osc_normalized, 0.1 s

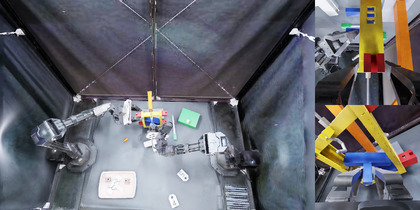R 187 8 109, 89 30 -34, 6 -81 -58, 18. L 217 76 198, 7 -77 -64, 100 9 0, 42. Camera -241 -32 1236, 45 1 -89, 2 -100 0

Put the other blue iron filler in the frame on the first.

[-0.004, 0.000, -0.006, -0.024, -0.002, -0.001, 1.00, 0.000, 0.000, 0.000, 0.000, 0.000, 0.000, 0.98]
